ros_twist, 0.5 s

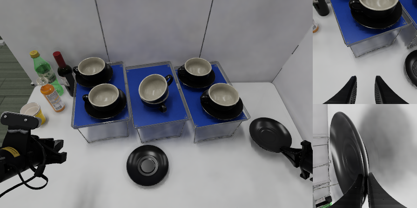R 310 -454 62, 76 37 -53, -47 -24 -85, 4. L 233 273 266, 65 -13 -75, -20 -98 1, 21. Camera 1 8 732, 61 0 -79, 0 -100 0

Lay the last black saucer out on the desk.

right_twist: {linear: {x: -0.117, y: 0.065, z: 0.004}, angular: {x: -0.12, y: -0.05, z: 0.26}}
right_gripper: {position: 0.000}
left_twist: {linear: {x: 0.000, y: 0.000, z: 0.000}, angular: {x: 0.00, y: 0.00, z: 0.00}}
left_gripper: {position: 0.022}
